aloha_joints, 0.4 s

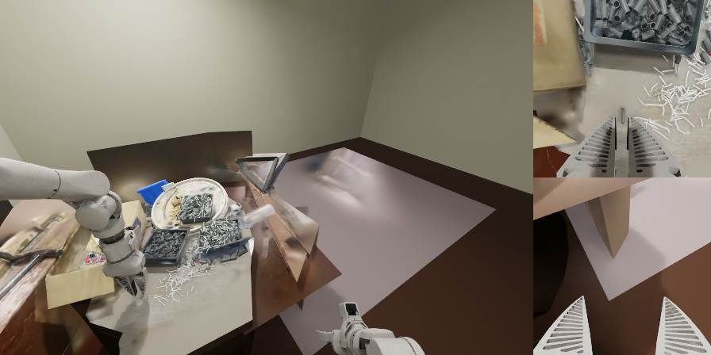R joints -67 0 -1 -101 1 -55 0, 432 -216 -152, 50 2 -87, 1 -100 -2, 119. L joints -50 52 142 -66 -132 53 12, 471 444 32, -1 0 -100, 12 -99 0, 19. Base. Camera 40 23 698, 87 1 -49, 1 -100 0
[-0.865, 0.916, 2.479, -1.155, -2.308, 0.921, 0.204, 0.16, -1.165, 0.003, -0.011, -1.766, 0.014, -0.952, 0.001, 0.99, 0.000, 0.000, 0.000]

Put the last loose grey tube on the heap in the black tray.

[-0.823, 0.881, 2.472, -1.099, -2.298, 0.917, 0.166, 0.17, -1.165, 0.003, -0.011, -1.766, 0.014, -0.952, 0.001, 0.99, 0.000, 0.000, 0.000]
